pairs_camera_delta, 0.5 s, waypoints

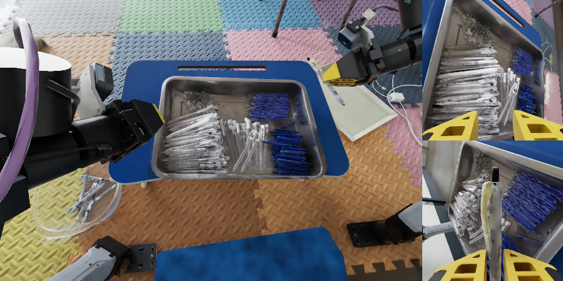R 264 -143 461, -87 23 44, 46 5 89, 9. L -104 -32 351, 44 -29 85, 74 -41 -53, 23. Camera 474, 5 -45 -89

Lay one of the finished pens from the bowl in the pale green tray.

R: position x=+123 y=-19 z=+85 rotation rx=+11.3 ry=+22.6 rz=-9.1 grip=-9 | L: position x=-180 y=+74 z=+75 rotation rx=-8.1 ry=-23.8 rz=+25.7 grip=-1
